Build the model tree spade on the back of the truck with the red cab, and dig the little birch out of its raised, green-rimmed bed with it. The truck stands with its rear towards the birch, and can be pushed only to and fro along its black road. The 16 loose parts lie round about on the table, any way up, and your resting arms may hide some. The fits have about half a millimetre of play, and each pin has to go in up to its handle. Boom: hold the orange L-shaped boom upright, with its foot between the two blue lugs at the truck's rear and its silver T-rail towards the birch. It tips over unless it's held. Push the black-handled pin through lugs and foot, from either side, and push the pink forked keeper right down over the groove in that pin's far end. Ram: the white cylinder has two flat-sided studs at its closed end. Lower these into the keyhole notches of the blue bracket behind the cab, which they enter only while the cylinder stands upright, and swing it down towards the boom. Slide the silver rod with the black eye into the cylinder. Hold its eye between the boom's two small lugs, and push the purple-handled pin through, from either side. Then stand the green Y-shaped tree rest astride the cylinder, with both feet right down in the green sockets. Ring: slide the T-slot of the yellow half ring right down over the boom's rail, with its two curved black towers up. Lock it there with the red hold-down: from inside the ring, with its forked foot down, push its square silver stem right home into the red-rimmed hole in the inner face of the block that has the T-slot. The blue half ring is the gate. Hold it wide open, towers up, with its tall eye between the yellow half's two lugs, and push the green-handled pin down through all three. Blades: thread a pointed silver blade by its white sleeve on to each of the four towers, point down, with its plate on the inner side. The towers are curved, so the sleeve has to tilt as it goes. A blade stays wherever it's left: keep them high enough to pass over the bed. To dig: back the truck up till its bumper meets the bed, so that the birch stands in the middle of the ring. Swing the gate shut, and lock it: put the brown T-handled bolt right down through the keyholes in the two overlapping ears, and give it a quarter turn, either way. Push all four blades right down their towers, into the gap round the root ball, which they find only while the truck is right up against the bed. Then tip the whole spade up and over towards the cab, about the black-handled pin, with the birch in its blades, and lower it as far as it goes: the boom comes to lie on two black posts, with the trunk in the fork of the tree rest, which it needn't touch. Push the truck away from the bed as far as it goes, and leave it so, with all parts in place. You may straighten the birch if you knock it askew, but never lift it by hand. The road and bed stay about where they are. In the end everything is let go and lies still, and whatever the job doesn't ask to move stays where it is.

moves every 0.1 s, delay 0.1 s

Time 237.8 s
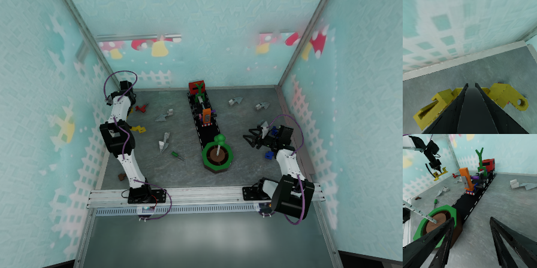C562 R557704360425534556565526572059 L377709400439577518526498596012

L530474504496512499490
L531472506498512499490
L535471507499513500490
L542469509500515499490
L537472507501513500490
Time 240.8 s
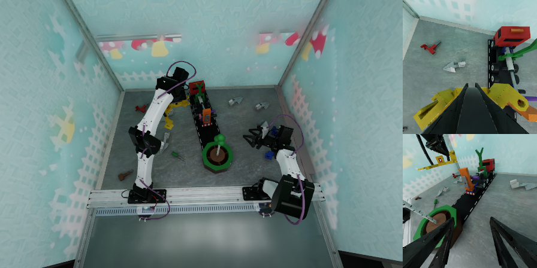C562 R557704360425534556565526572059 L463684403485584552597501525012

L540477486505516497490
L544476485505517497490
L538476487506515497490
L539475486506516496490
L539477484506516497490
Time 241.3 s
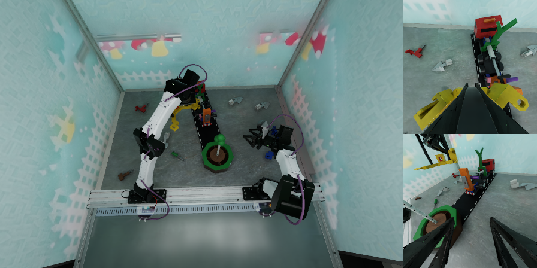C562 R557704360425534556565526572059 L478682399495584554600501508012

L544476483506518496490
L538475486507515496490
L540475485507516495490
L540476485507516495490
L545476483508518495490
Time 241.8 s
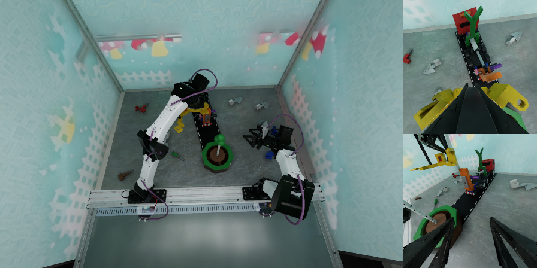C562 R557704360425534556565526572059 L490681393504584553599501490012

L539476487508515494490
L542477486508516493490
L543478486508516493490
L548480484509518494490
L540481487508515494490
